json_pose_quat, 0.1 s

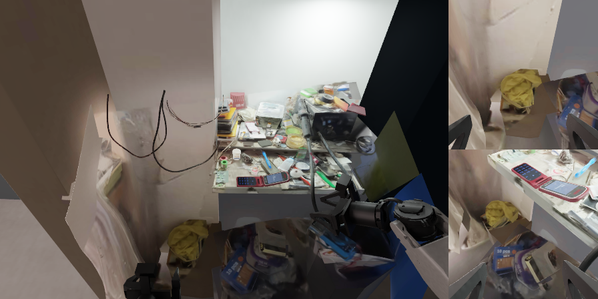R 570 -205 73, 58 65 -50, 76 -65 4, 68. L 451 241 -57, 93 -1 -36, -1 -100 0, 89. Base. Camera 153 60 574, 81 1 -58, 1 -100 0
{"right": {"position": [0.570, -0.205, 0.073], "rotation": [0.195, -0.782, -0.372, -0.461], "gripper": 0.068}, "left": {"position": [0.451, 0.241, -0.057], "rotation": [0.003, 0.825, -0.001, 0.565], "gripper": 0.089}, "base": [0.000, 0.000, 0.000]}

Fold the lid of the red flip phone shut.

{"right": {"position": [0.589, -0.202, 0.080], "rotation": [0.212, -0.767, -0.409, -0.447], "gripper": 0.069}}
